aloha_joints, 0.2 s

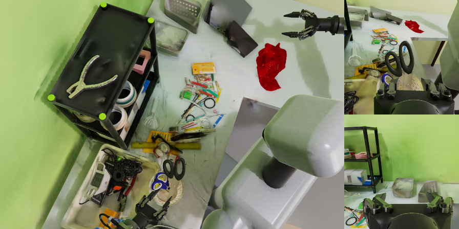R joints 50 -43 -56 91 59 -25 -79, 290 -573 298, 84 46 -27, 48 -88 -2, 89. L joints 42 47 15 -123 -85 -19 70, 217 245 221, 3 -83 -56, -97 -15 17, 52. Camera 150 279 1273, 22 -25 -94, -75 -66 0
[0.728, 0.821, 0.259, -2.140, -1.483, -0.332, 1.223, 0.58, 0.870, -0.752, -0.972, 1.589, 1.028, -0.434, -1.372, 1.00]

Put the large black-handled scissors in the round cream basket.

[0.694, 0.858, 0.258, -2.088, -1.527, -0.320, 1.308, 0.58, 0.870, -0.752, -0.972, 1.589, 1.028, -0.434, -1.372, 1.00]
